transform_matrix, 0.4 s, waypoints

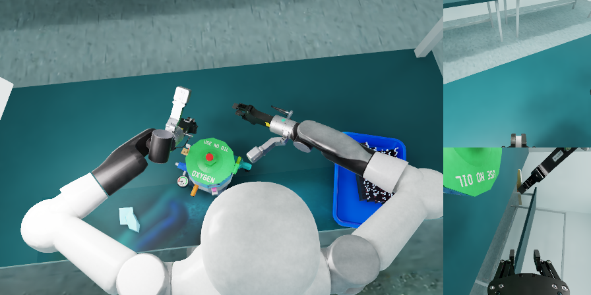R 528 -40 245, 57 77 -29, 12 27 96, 34. L 524 130 202, 64 -30 -71, -42 -91 0, 9. Camera 8 51 1260, 36 -2 -93, -9 -100 -1
right matrix: -0.811 0.121 0.573 0.528 0.583 0.267 0.768 -0.040 -0.060 0.956 -0.287 0.245; gripper: 0.034
left matrix: 0.642 -0.425 0.638 0.524 -0.303 -0.905 -0.298 0.130 0.704 -0.002 -0.710 0.202; gripper: 0.009

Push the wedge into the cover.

right matrix: -0.810 0.121 0.573 0.528 0.583 0.266 0.768 -0.040 -0.059 0.956 -0.286 0.245; gripper: 0.035
left matrix: 0.637 -0.441 0.632 0.492 -0.315 -0.897 -0.309 0.122 0.704 -0.002 -0.710 0.191; gripper: 0.000
